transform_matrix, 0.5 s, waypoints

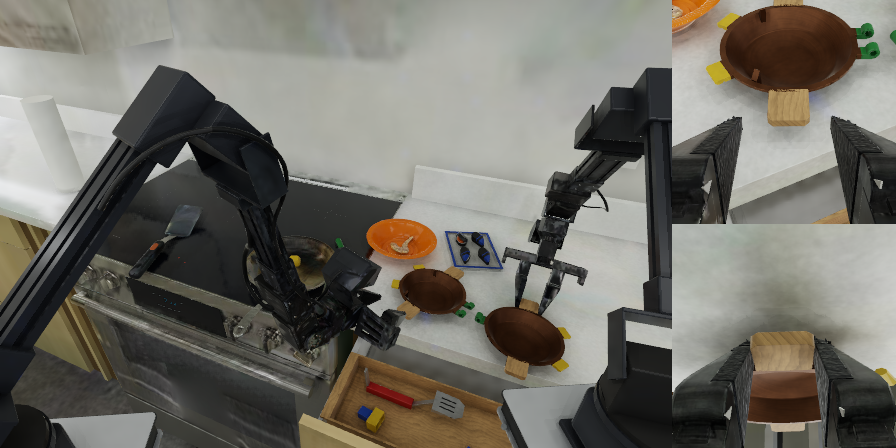R 353 -407 32, -41 27 -87, -55 -83 0, 34. L 325 -119 82, 59 -72 -37, -77 -63 -1, 53. Camera -186 16 596, 84 -6 -54, -8 -100 0
right matrix: 0.725 -0.550 -0.414 0.353 -0.478 -0.835 0.273 -0.407 -0.496 0.000 -0.868 0.032; gripper: 0.034
left matrix: 0.225 -0.775 0.591 0.325 -0.292 -0.632 -0.718 -0.119 0.930 -0.011 -0.368 0.082; gripper: 0.053

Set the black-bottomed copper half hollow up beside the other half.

right gripper: 0.054
left matrix: 0.223 -0.776 0.590 0.334 -0.289 -0.631 -0.720 -0.130 0.931 -0.010 -0.365 0.057; gripper: 0.054
